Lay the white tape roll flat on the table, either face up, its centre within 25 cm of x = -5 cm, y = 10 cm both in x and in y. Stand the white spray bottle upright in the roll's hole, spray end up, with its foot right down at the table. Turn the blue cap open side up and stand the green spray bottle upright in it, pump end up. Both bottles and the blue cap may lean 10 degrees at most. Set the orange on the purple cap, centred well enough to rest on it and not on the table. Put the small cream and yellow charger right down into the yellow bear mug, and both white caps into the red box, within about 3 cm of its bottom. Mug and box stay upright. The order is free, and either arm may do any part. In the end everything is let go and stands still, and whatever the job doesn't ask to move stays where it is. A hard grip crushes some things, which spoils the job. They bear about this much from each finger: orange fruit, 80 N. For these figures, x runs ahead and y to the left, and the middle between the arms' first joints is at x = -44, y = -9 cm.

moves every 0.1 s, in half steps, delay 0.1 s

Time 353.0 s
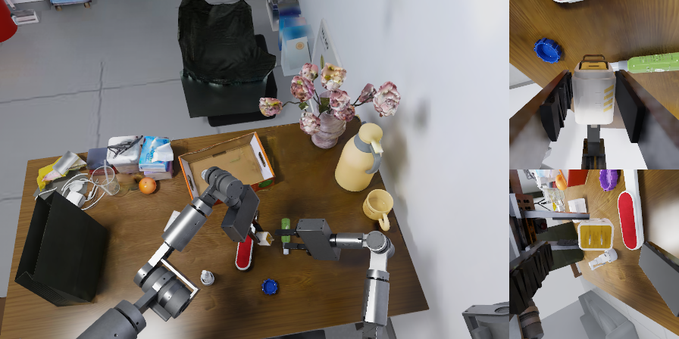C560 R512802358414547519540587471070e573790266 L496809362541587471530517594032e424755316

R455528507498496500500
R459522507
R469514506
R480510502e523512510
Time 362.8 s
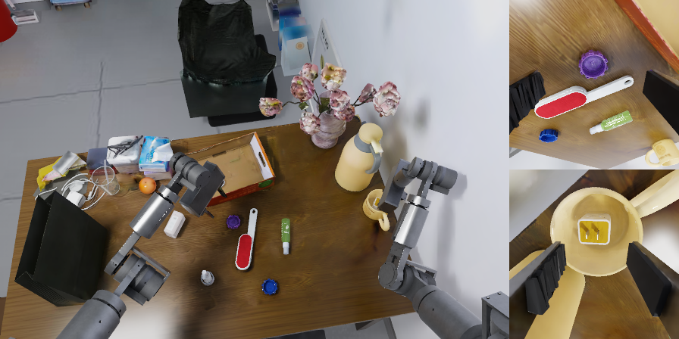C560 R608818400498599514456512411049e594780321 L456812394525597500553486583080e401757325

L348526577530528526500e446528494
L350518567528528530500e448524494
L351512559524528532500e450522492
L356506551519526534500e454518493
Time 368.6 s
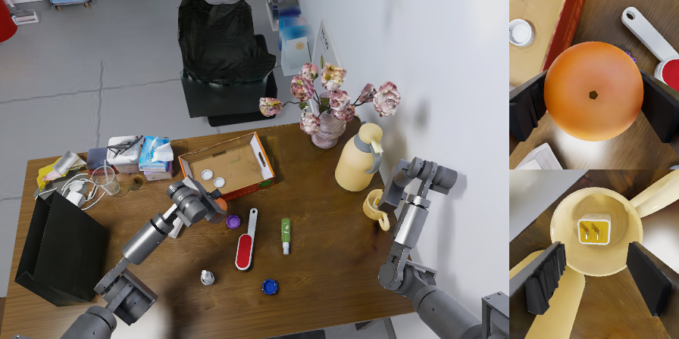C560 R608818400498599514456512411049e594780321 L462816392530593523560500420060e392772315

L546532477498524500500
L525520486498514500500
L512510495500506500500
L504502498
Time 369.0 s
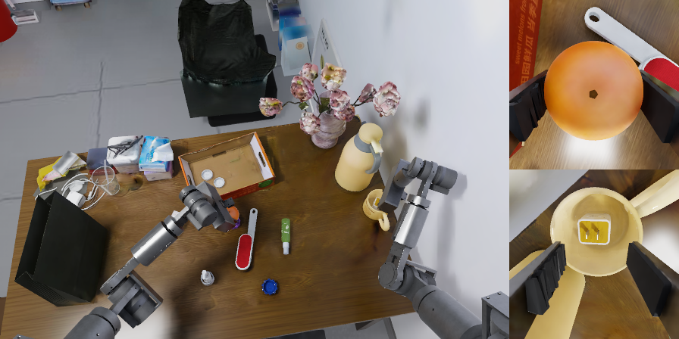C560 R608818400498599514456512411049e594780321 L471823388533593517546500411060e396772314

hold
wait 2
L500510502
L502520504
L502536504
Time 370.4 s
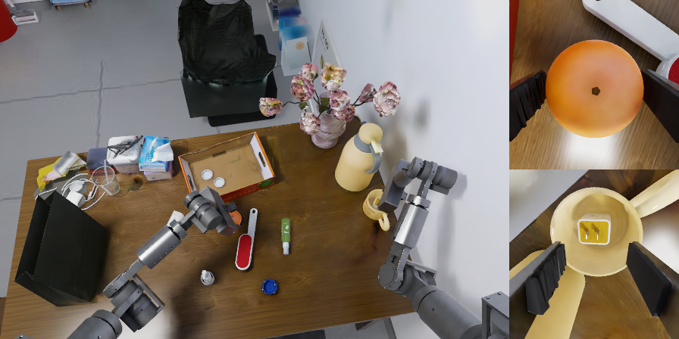C560 R608818400498599514456512411049e594780321 L472835389533593517546500411074e398773312

hold
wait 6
R495496490500494498500 L498494500
R490492477500490496500 L496490498
R479484456503480492500 L494478498
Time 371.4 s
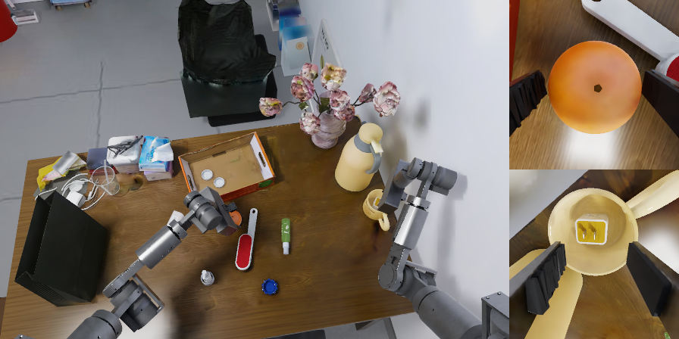C560 R607817399499599514459512410049e593781319 L472834389533593517546500411077e398773312

R469478437505470488500 L492466495
R458474425507462485500 L488456495
R448470414508454481500 L486450495
R440474415509452481505 L488456495
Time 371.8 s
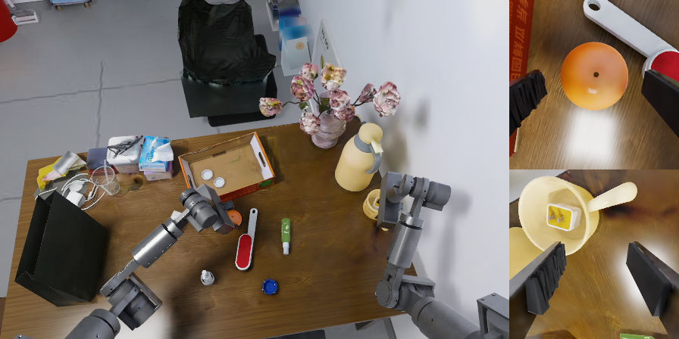C560 R599811384505598518484519403049e591787308 L469826387533593517546500411077e395773313

R436480421509450481505 L490462497
R431484429508450479505 L494474498
R428490438508450479500e486518441 L498484500
R426496450508450479500e488516443 L498492500
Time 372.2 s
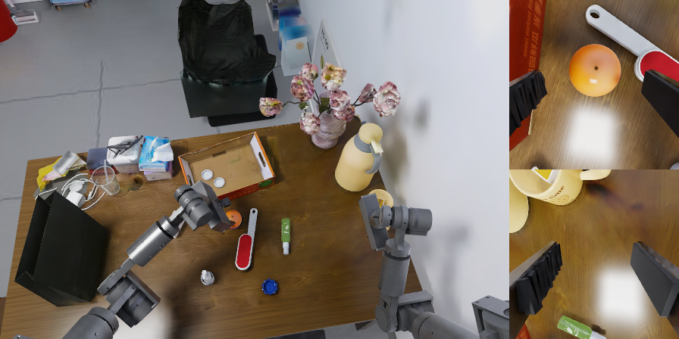C560 R585807368512595528525524406056e590793294 L468819387533593517546500411077e394772314

R421500456508452481500
R414506465509450481506
R414512473508450479506
R411520483508450479500
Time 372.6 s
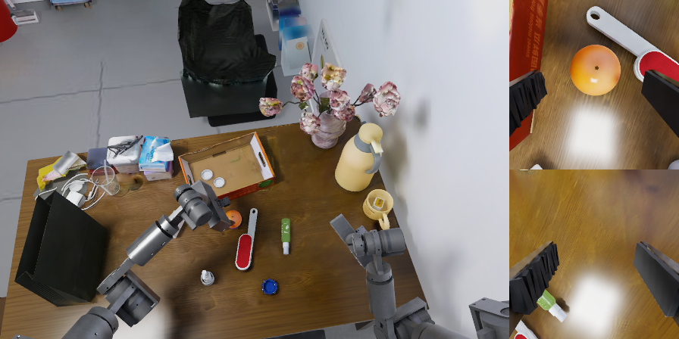C560 R567807359514591539562523425062e588796284 L467818387533593517546500411077e394772315

R406524493508450481500
R404530501508450479500
R401532510510452479500
R402538517508454481500
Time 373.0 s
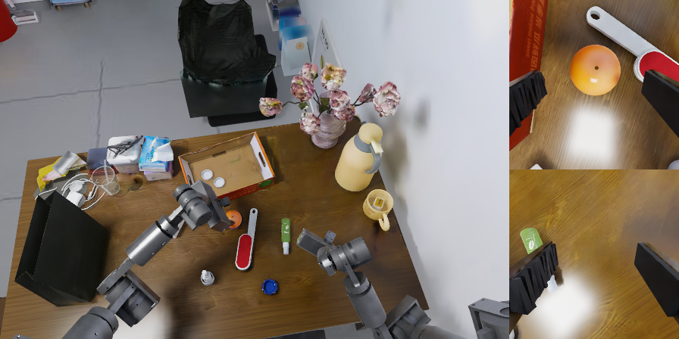C560 R546813359511586550588515456063e588797282 L467818387533593517546500411077e394772315

R402542525506454480500e481492509
R415544530505462484500e481492511
R427546531505468486500
R452544528505478490500
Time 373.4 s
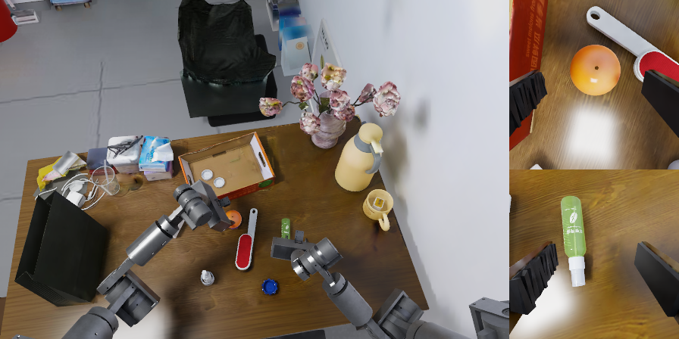C560 R526823365505582557599504487063e585795284 L467818387533593517546500411077e394772315

R470540526502486494500
R487528517500494496500
R497518510
R500510504
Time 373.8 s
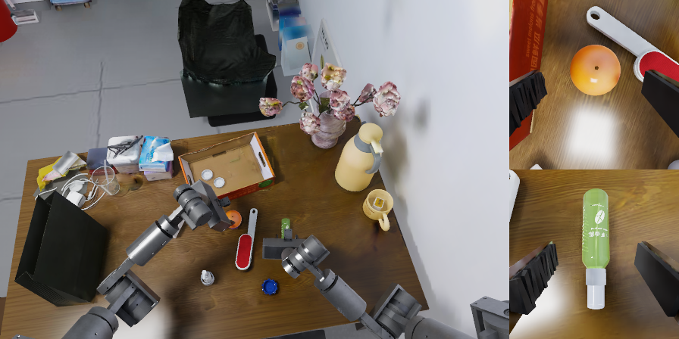C560 R520830369503581559600500496063e584794287 L467818387533593517546500411077e394772315

hold
hold
hold
R500504504
R500510506
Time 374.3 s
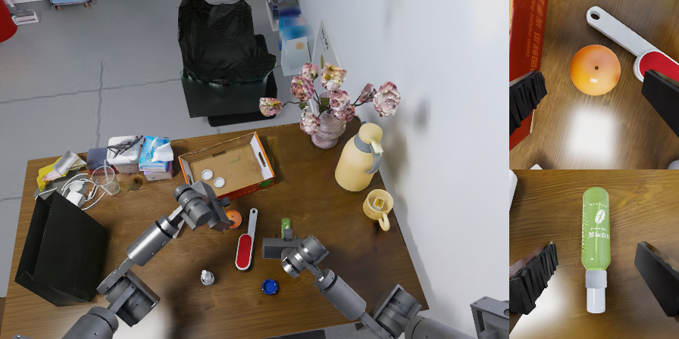C560 R520831370503581559600500496063e585794287 L467818387533593517546500411077e394772315

R501520512
R501530516
R501530516
R503526514500498500500
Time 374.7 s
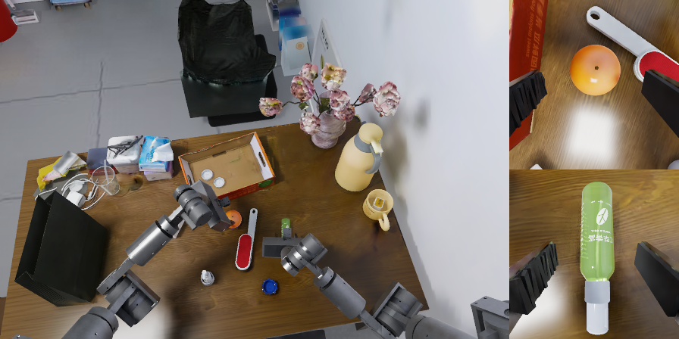C560 R520836372503581559600500496063e585794288 L467818387533593517546500411077e394772315

R503520512
R501516510
R500510506
R500506504
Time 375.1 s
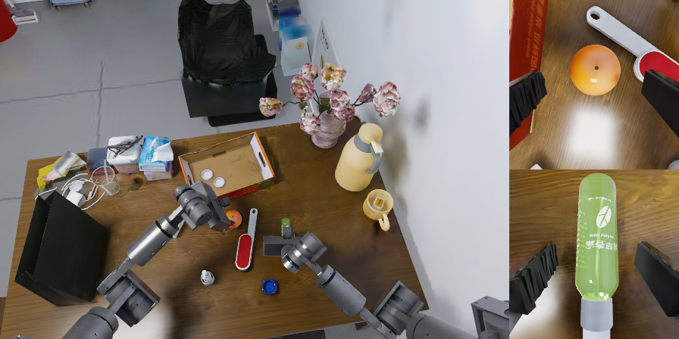C560 R520840375502581559600500497063e586795289 L467818387533593517546500411077e394772315

R500502502500500500460
R500500500500500500460
R500500500500500500485
R500500500500500500493
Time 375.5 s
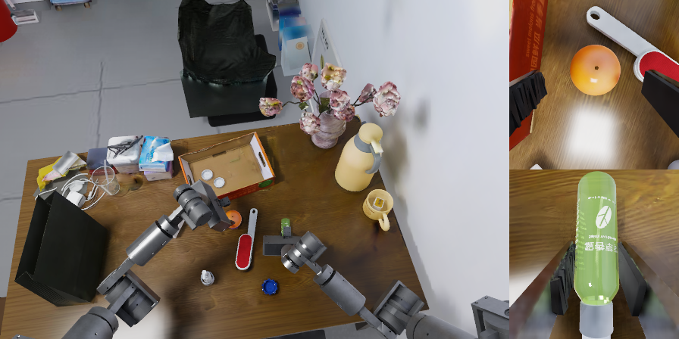C560 R520841375502581559600500497030e586794290 L467818387533593517546500411077e394772315

R500500500500500500493
R500500500500500500493
R500500500500500500504
hold
R500500500500500500490
hold
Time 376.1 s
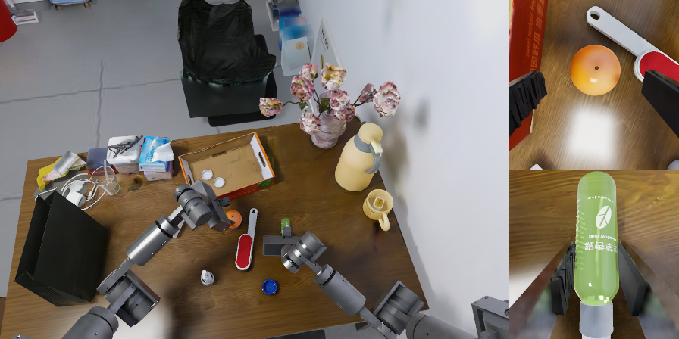C560 R520841375502581559600500497030e586794290 L467818387533593517546500411077e394772315

R500492500500500500504
R500486500
R500472500500500502490
R500458498498500502490
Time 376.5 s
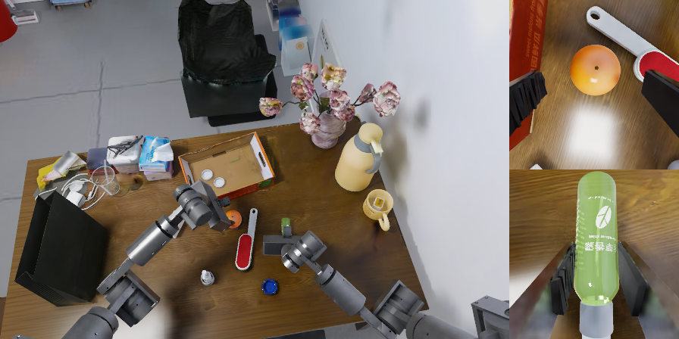C560 R520838375502581559600500496030e586794290 L467818387533593517546500411077e394772315

R495458486488502503504
R490460475478506504500
R485470463465508509500
R480480452455508513500
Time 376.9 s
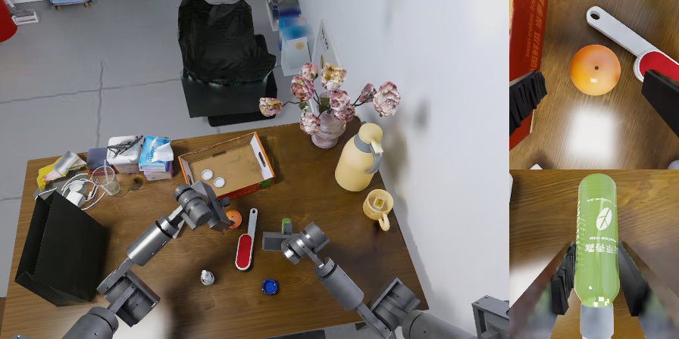C560 R519830371501588547600502493030e581791293 L467818387533593517546500411077e394772315

R480484448451510512500
R478486446449510514500
R476488442449510514500
R478486444449512514500
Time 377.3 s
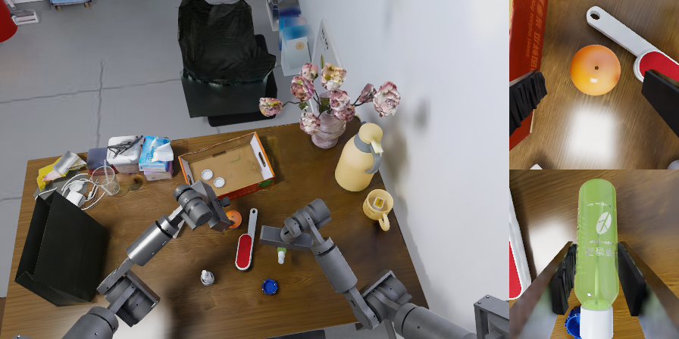C560 R514827356493600505598508482030e571782299 L467818387533593517546500411077e394772315

R476486442447512514500
R478486446449510514500
R478486442447510514500
R478486442447512512500
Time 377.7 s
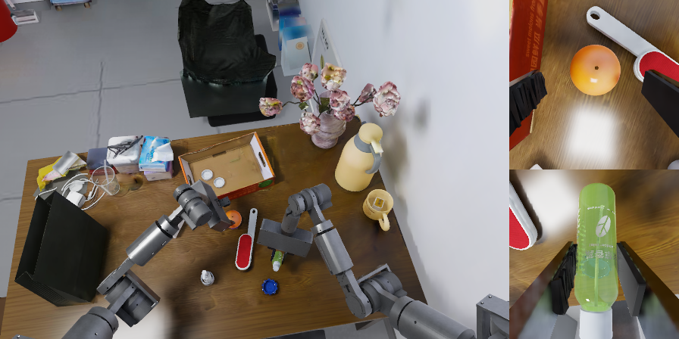C560 R510825343482592466595508470030e567776305 L467818387533593517546500411077e394772315

R478486444449512512500
R478486444449510514500
R482488450455510513500
R485488459461510509500
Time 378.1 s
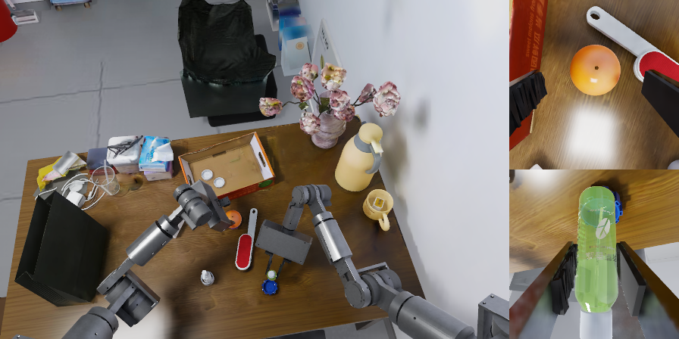C560 R505822331469570436592503460030e567772310 L467818387533593517546500411077e394772315

R490492469471506508500
R493496481482502505500
R497498492492502501500
hold
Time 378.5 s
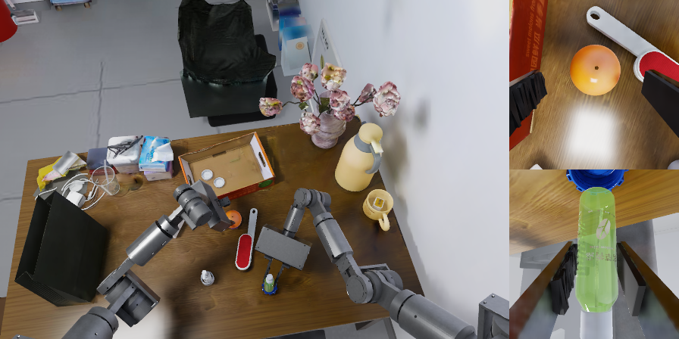C560 R504821326465559427590500457030e568772311 L467818387533593517546500411077e394772315

hold
hold
hold
R502506504502500500500
R502512506504500498500
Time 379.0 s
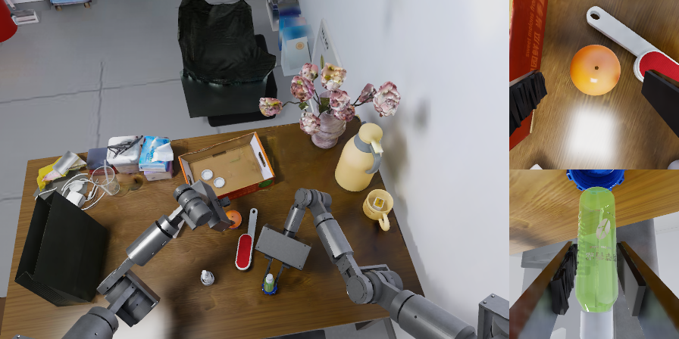C560 R504821326465559427590500456030e568772311 L467818387533593517546500411077e394772315

R504518506506500498500
R504522506506498498500
R502522504
R502518502502500498500
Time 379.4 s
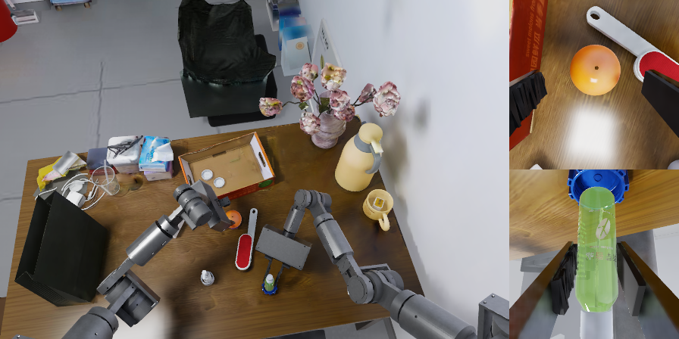C560 R504825328466562429590501457030e569773311 L467818387533593517546500411077e394772315

R502518500
R500518500
R500514500
R500510500
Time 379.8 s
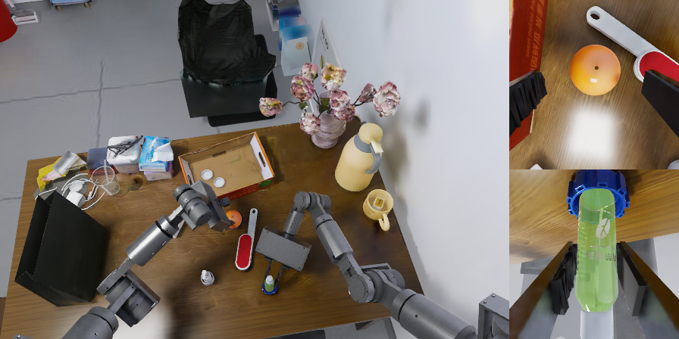C560 R504828328466563430590500457030e569773312 L467818387533593517546500411077e394772315

R502504500
hold
hold
hold
R500500500500500502527
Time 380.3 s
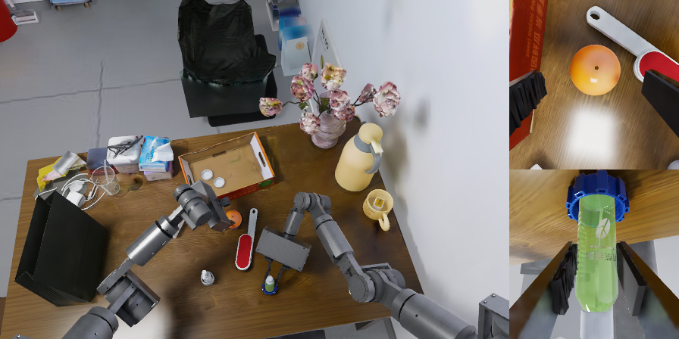C560 R504829328466563430590500457030e570773312 L467818387533593517546500411077e394772315

R500500500500500500527
R500500500500500500507
hold
hold
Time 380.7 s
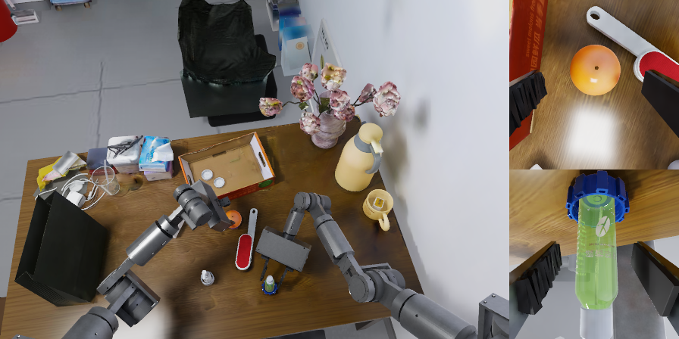C560 R504829328466563430590500457056e570773312 L467818387533593517546500411077e394772315

hold
R503492508
R507484515
R512468527
R517456537
R519444544
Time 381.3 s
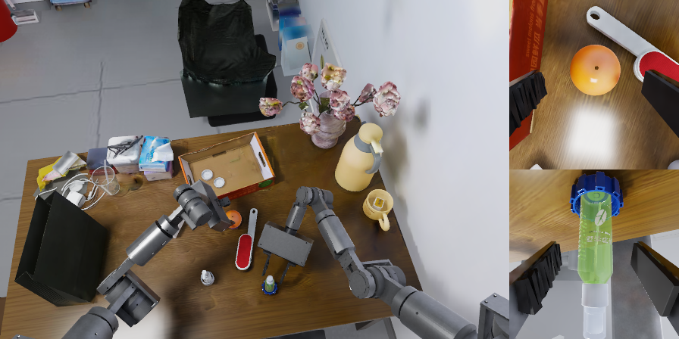C560 R506824332466562430590501457056e570771315 L467818387533593517546500411077e394772315

R521436546
R522430548
R521428546
R514448533
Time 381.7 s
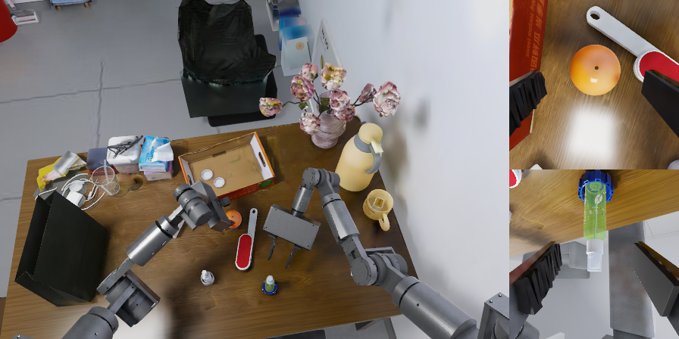C560 R511810341466562429590500457056e571765322 L467818387533593517546500411077e394772315

R510466523
R505484512
R502496504
hold
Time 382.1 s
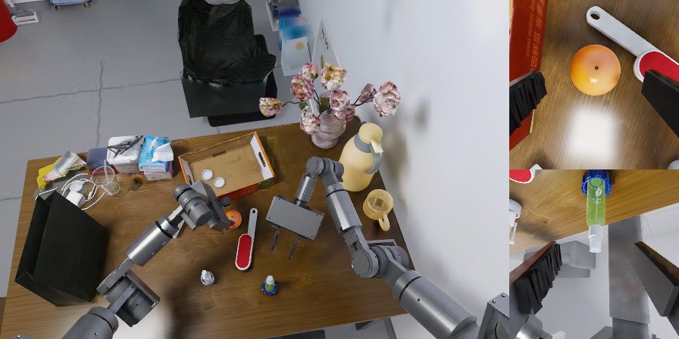C560 R513804346466562430590501457056e572762326 L467818387533593517546500411077e394772315

hold
hold
hold
hold
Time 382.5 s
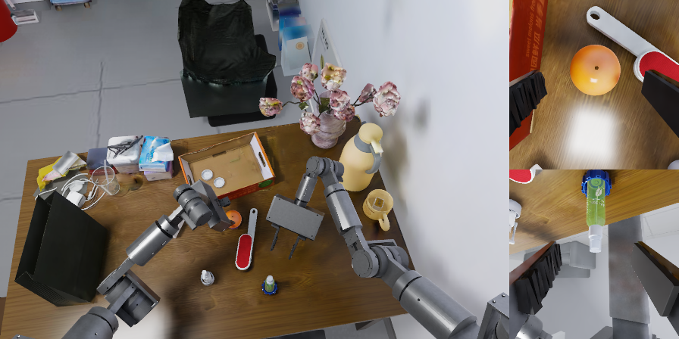C560 R513804346466562430590501457056e572762326 L467818387533593517546500411077e394772315

hold
hold
hold
hold
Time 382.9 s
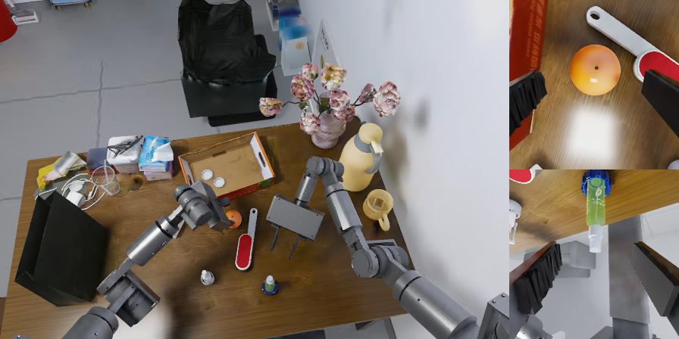C560 R513804346466562430590501457056e572762326 L467818387533593517546500411077e394772315

hold
hold
hold
hold
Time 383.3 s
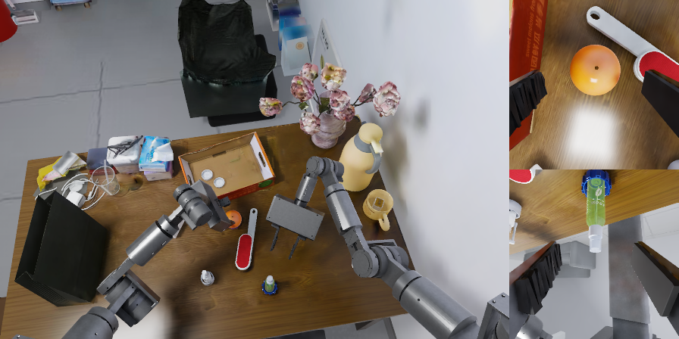C560 R513804346466562430590501457056e572762326 L467818387533593517546500411077e394772315

done
